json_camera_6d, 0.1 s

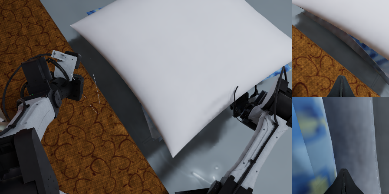R 354 -8 1151, -27 -47 84, 19 83 53, 0. L -211 -59 843, 24 -35 90, 96 24 -16, 0. Camera 1264, -2 -32 -95
{"right": {"position": [0.354, -0.008, 1.151], "rotation": [0.944, -0.302, 0.133, 0.191, 0.829, 0.525], "gripper": 0.000}, "left": {"position": [-0.211, -0.059, 0.843], "rotation": [0.163, -0.905, -0.393, 0.956, 0.243, -0.163], "gripper": 0.000}}

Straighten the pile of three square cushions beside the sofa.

{"right": {"position": [0.344, -0.050, 1.136], "rotation": [0.896, -0.419, 0.149, 0.246, 0.747, 0.618], "gripper": 0.000}, "left": {"position": [-0.195, -0.076, 0.880], "rotation": [0.227, -0.837, -0.497, 0.917, 0.356, -0.179], "gripper": 0.000}}
